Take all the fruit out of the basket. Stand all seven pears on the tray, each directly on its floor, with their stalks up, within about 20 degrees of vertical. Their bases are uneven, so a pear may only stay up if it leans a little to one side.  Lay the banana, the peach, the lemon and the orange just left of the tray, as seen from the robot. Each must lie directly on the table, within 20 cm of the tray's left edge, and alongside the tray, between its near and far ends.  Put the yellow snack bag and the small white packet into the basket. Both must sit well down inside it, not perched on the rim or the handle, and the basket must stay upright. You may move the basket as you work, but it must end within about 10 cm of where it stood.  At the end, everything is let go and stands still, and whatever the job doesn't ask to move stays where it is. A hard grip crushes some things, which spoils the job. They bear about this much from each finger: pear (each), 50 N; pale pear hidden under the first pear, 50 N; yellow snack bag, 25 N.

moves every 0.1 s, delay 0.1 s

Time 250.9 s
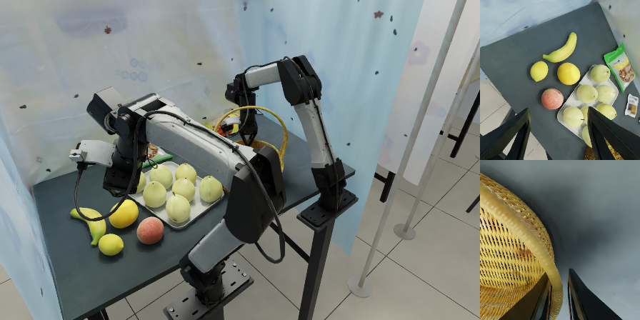C535 R506668509500600492492508599019 L429619392455584529496466594064

R500500500500500500494
R500500500500500500494
R500500500500500499495
R501500501500500499495
hold
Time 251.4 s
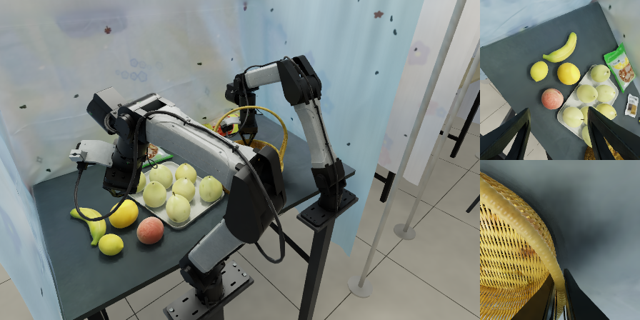C535 R505668508500600492492508599009 L429619392455584529496466594064

hold
R500501502
R500501503
R500501503
R500501503
R500501503
R500501502
R500501502
R500501502
R500501502
R500501502
R500501502
R500501502
R500500502
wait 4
R502500501
R503500501
R504501501
R505500501
R506500500
R507501500
R508500499
R509501499
R510500499
R511500498
R511500498
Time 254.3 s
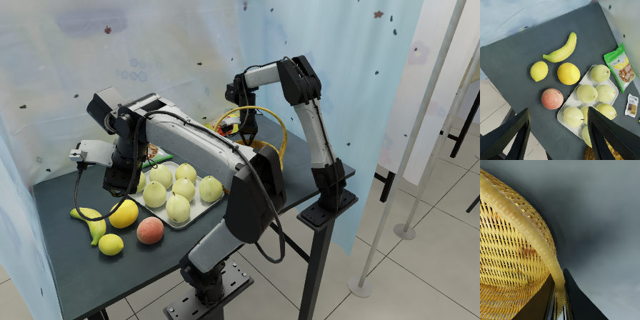C535 R506668508500600491491509599009 L429619392455584529497466594064

R512500498
R511500498
R512500498
R511500498
R511500498
R511500498
R511500498
R511500498
R511500498
R511500498500501499537
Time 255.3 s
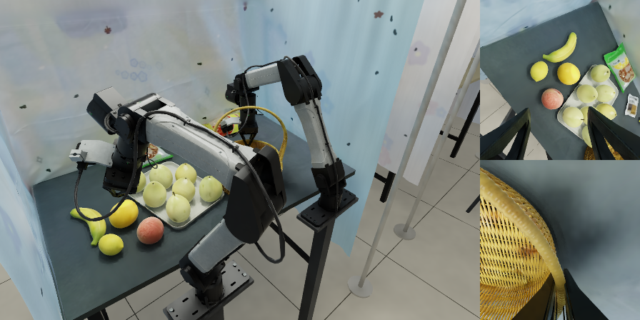C535 R506668508500600491491509599009 L429619392455584529497466594064

R511500498500501499537
R510498497499501500522
R505494496
R501492495
R499491495
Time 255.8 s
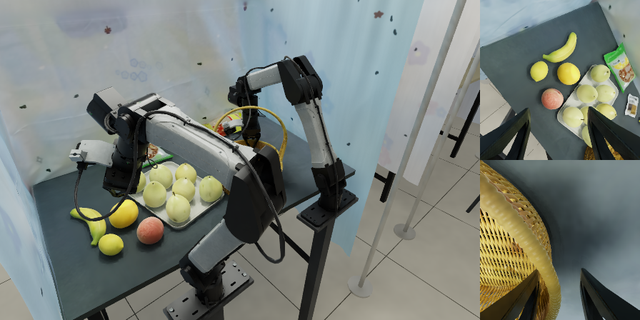C535 R509670509503600493492507599045 L429619392455584529497466594064

R498492495
R498494496
R498498495
R499500496
R500501496
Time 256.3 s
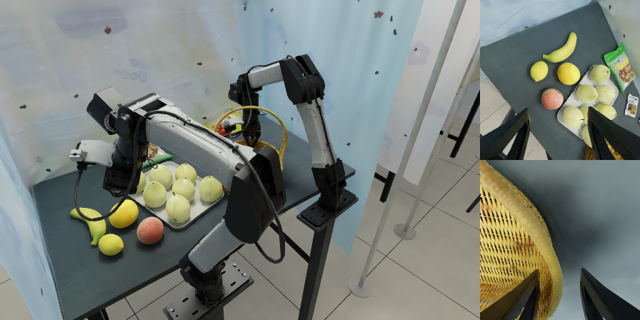C535 R508668509501600494492506600045 L429619392455584529497466594064

R501501497
R501501497
R502501497
R502501498
R502501498
R501501498
